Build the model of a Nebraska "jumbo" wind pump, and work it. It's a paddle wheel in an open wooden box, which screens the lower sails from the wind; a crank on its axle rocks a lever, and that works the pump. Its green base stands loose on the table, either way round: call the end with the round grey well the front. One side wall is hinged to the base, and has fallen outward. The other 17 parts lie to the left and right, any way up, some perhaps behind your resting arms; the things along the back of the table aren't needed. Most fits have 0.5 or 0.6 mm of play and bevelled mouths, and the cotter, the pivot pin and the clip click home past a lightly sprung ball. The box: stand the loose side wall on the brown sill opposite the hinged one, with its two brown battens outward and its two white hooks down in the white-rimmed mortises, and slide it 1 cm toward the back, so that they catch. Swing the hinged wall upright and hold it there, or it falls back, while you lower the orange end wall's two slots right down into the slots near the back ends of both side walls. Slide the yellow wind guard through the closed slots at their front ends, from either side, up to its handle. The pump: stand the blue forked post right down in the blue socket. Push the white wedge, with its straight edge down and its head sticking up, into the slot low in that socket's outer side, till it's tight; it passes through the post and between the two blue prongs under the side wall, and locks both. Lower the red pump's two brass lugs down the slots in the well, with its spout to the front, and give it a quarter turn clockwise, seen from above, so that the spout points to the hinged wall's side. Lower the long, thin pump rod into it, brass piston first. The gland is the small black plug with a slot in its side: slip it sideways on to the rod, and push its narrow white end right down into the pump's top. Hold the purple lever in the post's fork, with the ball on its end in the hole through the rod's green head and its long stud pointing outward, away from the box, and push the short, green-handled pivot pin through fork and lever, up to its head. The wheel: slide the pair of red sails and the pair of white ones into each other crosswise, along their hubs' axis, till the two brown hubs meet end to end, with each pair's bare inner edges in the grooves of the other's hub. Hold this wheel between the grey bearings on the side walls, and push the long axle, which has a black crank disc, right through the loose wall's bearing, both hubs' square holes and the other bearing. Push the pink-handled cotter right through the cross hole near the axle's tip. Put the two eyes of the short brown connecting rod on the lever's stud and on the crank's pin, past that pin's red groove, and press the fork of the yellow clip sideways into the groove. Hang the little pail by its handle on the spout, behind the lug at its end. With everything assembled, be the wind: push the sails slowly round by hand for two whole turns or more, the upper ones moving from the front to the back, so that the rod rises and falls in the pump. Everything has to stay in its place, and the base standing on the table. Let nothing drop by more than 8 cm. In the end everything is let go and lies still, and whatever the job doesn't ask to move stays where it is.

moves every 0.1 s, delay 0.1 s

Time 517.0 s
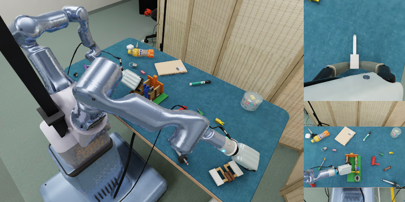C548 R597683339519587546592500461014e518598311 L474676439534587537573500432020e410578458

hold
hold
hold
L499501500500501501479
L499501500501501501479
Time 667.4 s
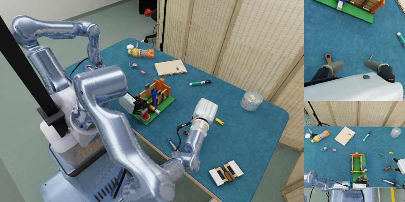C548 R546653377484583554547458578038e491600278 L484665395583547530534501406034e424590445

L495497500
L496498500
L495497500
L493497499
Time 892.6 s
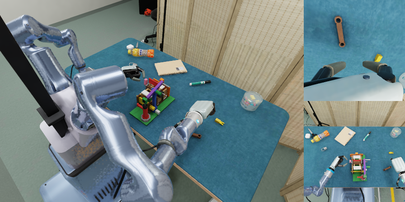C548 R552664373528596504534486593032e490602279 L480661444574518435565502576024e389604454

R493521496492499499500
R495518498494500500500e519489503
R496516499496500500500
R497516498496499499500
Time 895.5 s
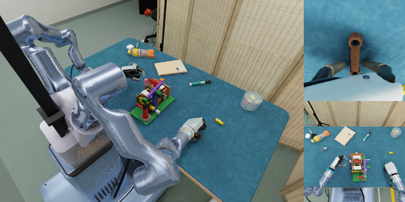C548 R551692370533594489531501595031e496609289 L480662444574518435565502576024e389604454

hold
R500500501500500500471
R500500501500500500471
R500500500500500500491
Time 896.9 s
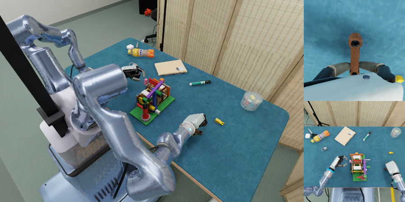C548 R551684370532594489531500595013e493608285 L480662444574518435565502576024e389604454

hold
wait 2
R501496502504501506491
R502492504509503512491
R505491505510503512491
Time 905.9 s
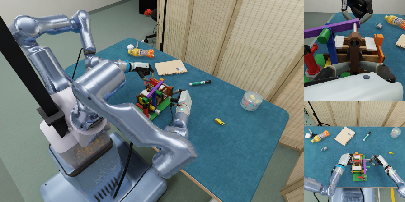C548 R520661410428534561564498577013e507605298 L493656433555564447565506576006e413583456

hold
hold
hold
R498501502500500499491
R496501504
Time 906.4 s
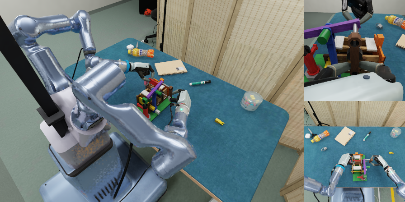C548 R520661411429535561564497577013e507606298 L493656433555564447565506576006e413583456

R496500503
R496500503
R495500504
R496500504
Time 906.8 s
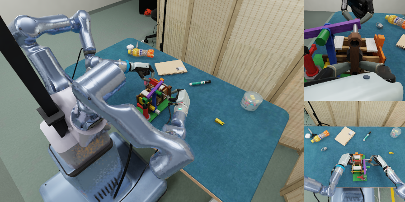C548 R518661412429535561564497577013e506607298 L493656433555564447565506576006e413583456

hold
hold
hold
hold
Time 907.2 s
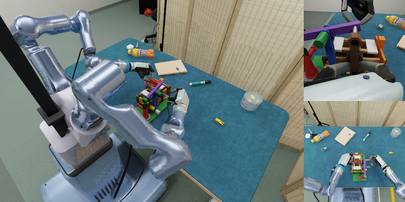C548 R518661412429535561564497577013e505608299 L493656433555564447565506576006e413583456

hold
hold
hold
R499501500
R499501501
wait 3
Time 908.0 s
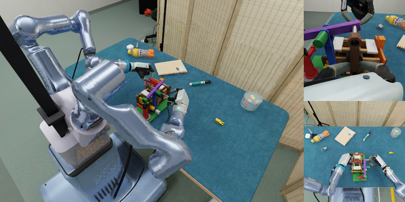C548 R517662413429535561564497577013e505608299 L493656433555564447565506576006e413583456

hold
R498501502499499500491
R495501504
R496500503
R495499504
R494500504
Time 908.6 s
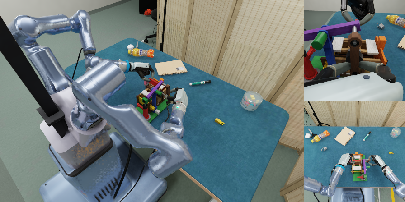C548 R517662414429536560564497577013e505609299 L493656434556565448565506576006e413583456

R494500503
R494500502
R495501501
R495501501
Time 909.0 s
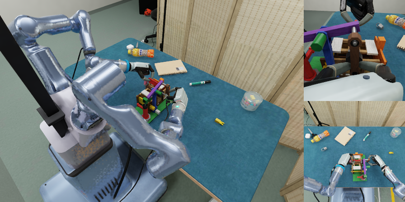C548 R516661415429535561564497577013e504609299 L493656434556565448565506576006e413583456

R496501501
R496501501
R496501501
R496501501
R496501501
R496501501
R496501501
R496501501
R496501501
R496501501
R497500501499498501491
R499499501
R499501499
R499502497
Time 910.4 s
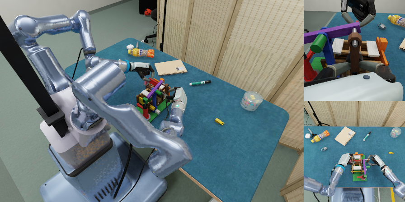C548 R515661415427535559562498578013e505609300 L494656433555564447565506576006e413583456

R500500498
R500499499
R501500500
R502503501
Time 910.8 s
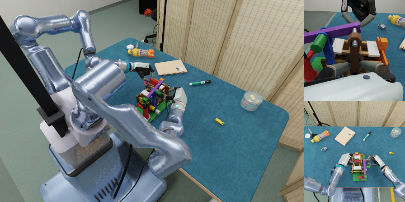C548 R515661415427535559562498578013e505609300 L494656433555564447565506576006e413583456

R503501502
R503499501
R501498498
R499497497
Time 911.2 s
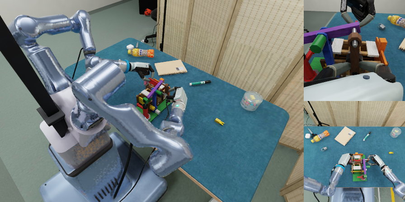C548 R515661415427535559562498578013e505609300 L493656434556564447565506576006e413583456

R499499496
R499502496
R501504499
R503505502
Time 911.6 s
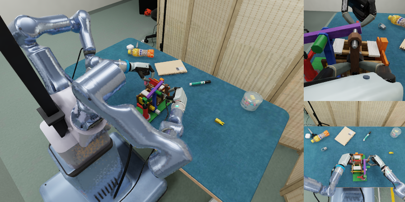C548 R515662414427535559563498578013e505609300 L494656433555564447565506576006e413583456

R500502502
R497500501
R497500500
hold
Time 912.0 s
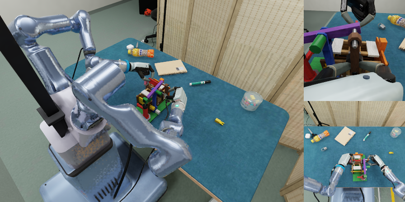C548 R515662415427535559562498578013e505609300 L493656433555564447565506576006e413583456

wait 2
R499501500499499500491
R498501501499497499491
R496501503498496499491
R496501503498496498491
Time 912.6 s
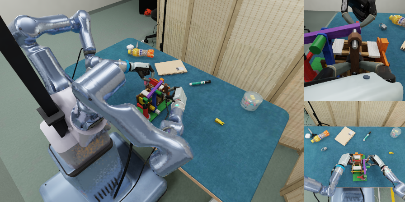C548 R514661416426536557560499580013e506608301 L493656433555564447565506576006e413583456

R495501504498497499491
R492501505
R492501505
R490501505
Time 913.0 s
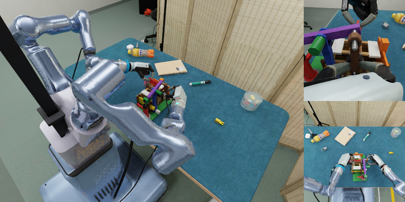C548 R514661417426538555559499580013e507608302 L493656434556565448565506576006e413583456

R488501506 L501500498
R487501506 L501500497
R488501504 L501500497
R490501503 L501500496
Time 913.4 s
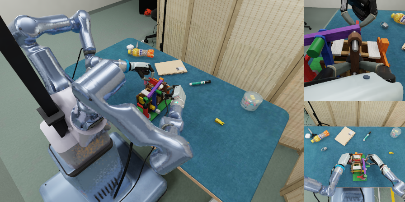C548 R512661418426538555559499581013e506609302 L493656434556565448565506576006e413583456

R495501501 L501500497
R495501501 L501500498
R495501501 L501500498
R494501501 L501500498
R494501501 L501500498
R494501501 L501500498
R494501501 L500500498
R494501501
R494501501
R494501501
R494501501
R497501500499496499491
R500502498499494499491
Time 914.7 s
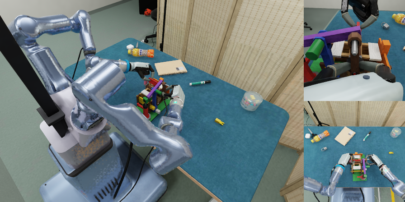C548 R512661418425538554559500581013e507609303 L494656434556565448565506576006e413583456

R501502498499494498491
R497502501499497498491
R495501503
R492501504
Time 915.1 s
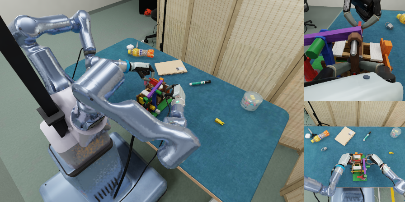C548 R513661418424540551555499583013e510606304 L494656434556564448565506576006e413583455

R492502504
R493502503
R493502503
R493502502
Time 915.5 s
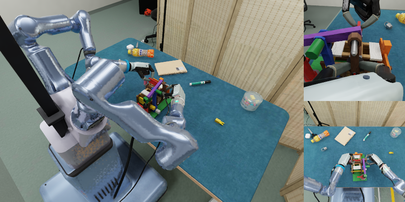C548 R513661419424540552556499583013e509607304 L493656434556565448565505576006e413583455

R493502502
R493502502
R493502502
R493501502
R493502502
R493502502
R493502502
R493502502
R493501502
R493501502
R496502500500500501491
R498502498500502502491
R500502496501503503491
R498502499
R496502502
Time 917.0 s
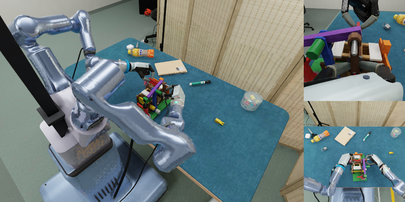C548 R512661418425537554558500581013e508608303 L494656433556564447565506576006e413583455

R494501504
R494502504
R496502502
R497502500
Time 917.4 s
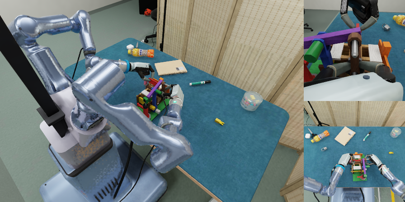C548 R511662419425537555559500581013e506610303 L494656433556564447565506576006e413583455

R497502500
R497502500
R497502500
R497502500
R497502500
R497502500
R497502500
R497502500
R497502500
R497502500
R497501500
R498501500
R500500500
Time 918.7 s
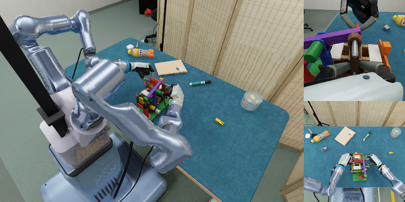C548 R511662419425537555559500581013e506610303 L494656433556564447565506576006e413583456

R500500500500500500518
R500500500500500500518
R500500500500500500514
R502498500
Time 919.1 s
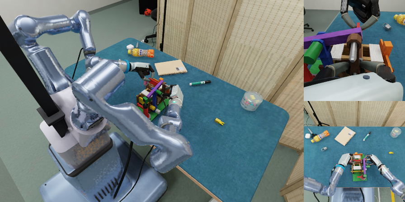C548 R510662419424537554558501581021e506610303 L494656433556564447565506576006e413583456

R502497500
R502497500
R503498500
R507497497
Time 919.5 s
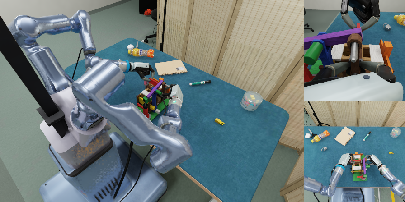C548 R510662419424537554558500581021e507609303 L494656433556564447565506576006e413583456

R510495494
R510496494
R505497496
R504498497
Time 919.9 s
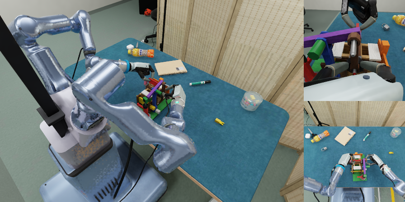C548 R514660417425537554559500581021e508607302 L494656433556564447565506576006e413583456

R504497497
R506497496
R506497496
R506497496
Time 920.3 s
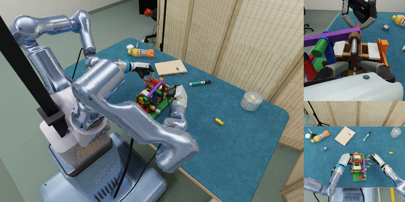C548 R515659416425537554559500581021e510605302 L494656433556564447565506576006e413583456

R504498498
R502499500
hold
hold
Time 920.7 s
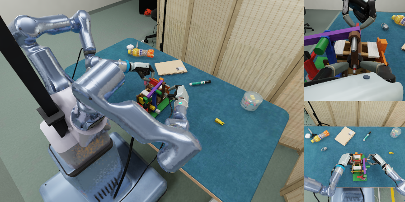C548 R516659415425537554559500581021e512602302 L494656433556564447565506576006e413583456

hold
Re509491505
Re518481512
Re521476518
Re521476522
R501502498e521475526
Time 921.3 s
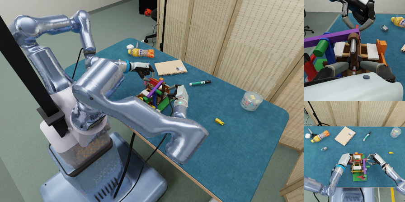C548 R515658416423533555559501581021e517596308 L494656433556564447565506576006e413583456

R503503497499499495500e520473531
R507503497499500495500
R510502497499502496500
R509502497499502497500
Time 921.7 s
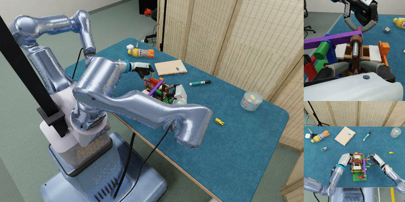C548 R516659416424536554558500581021e521592313 L494656433556564447565506576006e413583456

R505501498
R503501498
R503502498
R501502499
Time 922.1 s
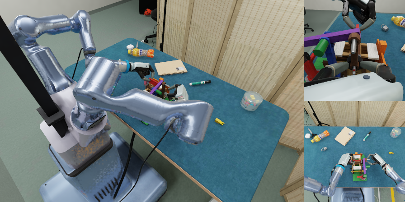C548 R516659415425537555559499581021e522591314 L494656433556564447565506576006e413583456

hold
hold
hold
R514504495496501495500
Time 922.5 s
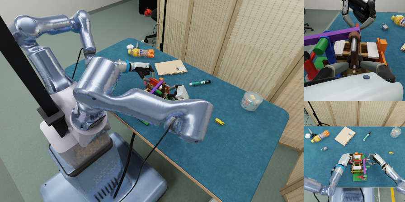C548 R517659415425539554559499581021e522589314 L494656433556564447565506576006e413583456

R528508490492501490500
R528507491492501491500
R528507492492501491505
R530509490491501489505
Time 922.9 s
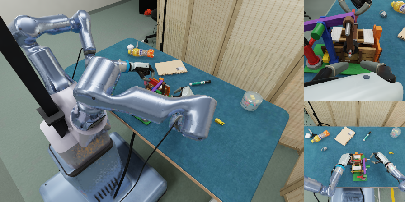C548 R528662411433555550559500580023e524585314 L494656433556564447565506576006e413583456

R529508491492502490500
R528507491492502491500
R531509490490501490500
R528507491492501491500
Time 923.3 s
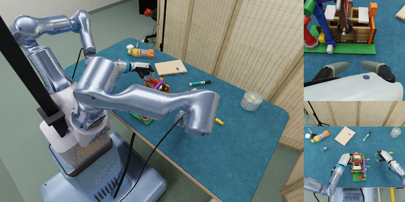C548 R540665407443570543561501579023e525581315 L494656433556564447565506576006e413583456

R527507491492501491505
R530510490491501489505
R528508491492502491500
R527508491492502491500
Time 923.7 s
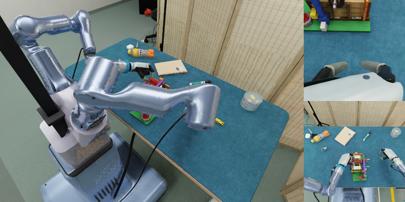C548 R550668404454581536562500579025e525579317 L494656433556564447565506576006e413583456

R530509490491501490500
R527507491492502491500
R526508491492501491500
R529510490491502490500
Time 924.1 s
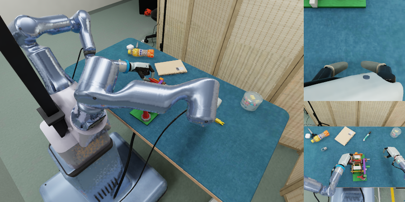C548 R562671401466590526563501578025e526578321 L494656433556564447565506576006e413583456

R527509491492501491500
R524509493493501492500
R526510491492501490500
R523509493493502492500
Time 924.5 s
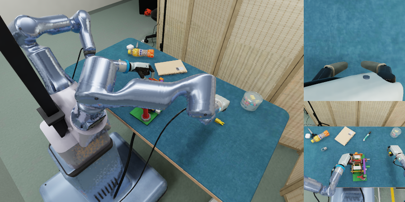C548 R574675396481597515564500577025e526579325 L494656433556564447565506576006e413583456

R512505497496501496500
R510504497497500496500
R512506496496500496500
R512506496496501496500
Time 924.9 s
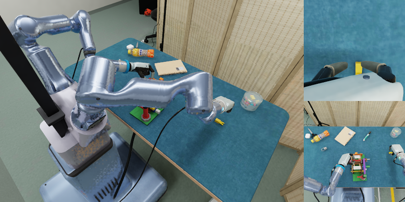C548 R581676394490599509565500576025e526581329 L494656433556564447565506576006e413583456

R508505497497500497500
R506504498498500498500
R506503498497500497500
R505504498497500498500
